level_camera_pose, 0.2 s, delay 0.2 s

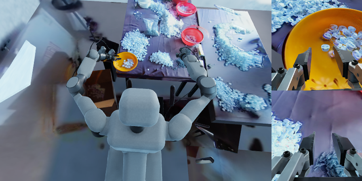R 435 1088 989, -4 63 78, 100 -1 6, 30. L -150 1099 943, 66 62 43, 54 1 -84, 35. Camera 1174, 1 89 46, 100 -1 0
R609772497496563578600499506030 L463775486566562543554501416035

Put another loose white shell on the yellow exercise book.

R544779498454561565581499558031
